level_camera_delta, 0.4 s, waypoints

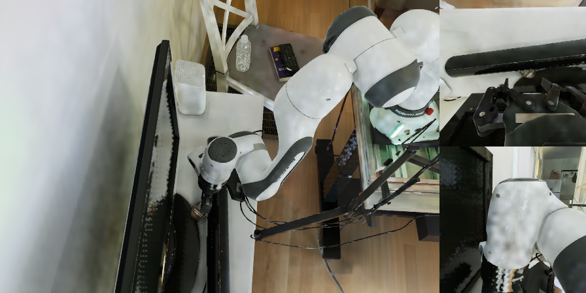R -41 1189 441, -16 99 3, -10 1 -100, 87. Camera 1296, 0 89 46, 100 -1 0

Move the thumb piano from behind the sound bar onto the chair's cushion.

R487506481501488502499
